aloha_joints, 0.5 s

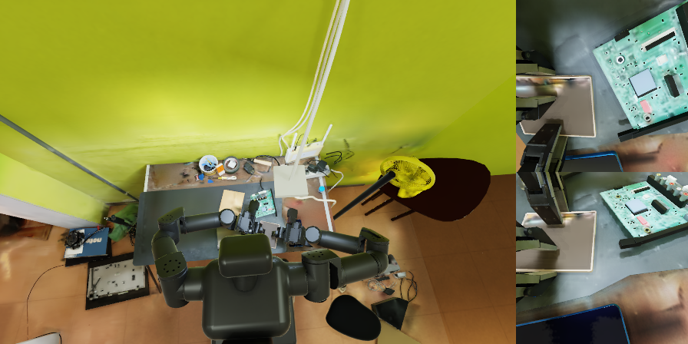R joints -30 -71 81 -129 -124 5 -43, 212 -150 24, 10 37 -93, -23 -90 -38, 30. L joints -51 29 -92 -104 131 24 56, 234 -62 22, -10 -36 -93, -24 -90 37, 30. Camera 13 -34 1352, 40 -2 -92, -5 -100 1
[-0.883, 0.512, -1.612, -1.821, 2.282, 0.414, 0.975, 0.28, -0.515, -1.232, 1.420, -2.250, -2.173, 0.094, -0.746, 0.28]

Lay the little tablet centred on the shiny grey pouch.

[-0.881, 0.515, -1.608, -1.819, 2.285, 0.421, 0.970, 0.16, -0.513, -1.230, 1.423, -2.250, -2.168, 0.088, -0.754, 0.16]
